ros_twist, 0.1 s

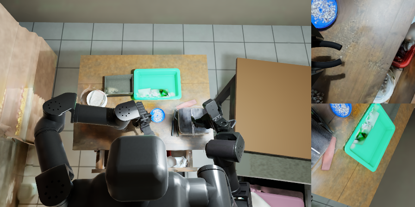R 357 -275 181, 62 31 -72, 52 -85 9, 107. L 317 10 69, 0 0 -100, -40 92 0, 40. Camera 57 -42 1259, 30 -1 -95, -1 -100 1

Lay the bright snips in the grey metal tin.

right_twist: {linear: {x: 0.015, y: 0.097, z: -0.052}, angular: {x: -0.41, y: 0.25, z: 0.58}}
right_gripper: {position: 0.107}
left_twist: {linear: {x: 0.198, y: 0.092, z: 0.007}, angular: {x: 0.02, y: -0.05, z: 1.15}}
left_gripper: {position: 0.000}
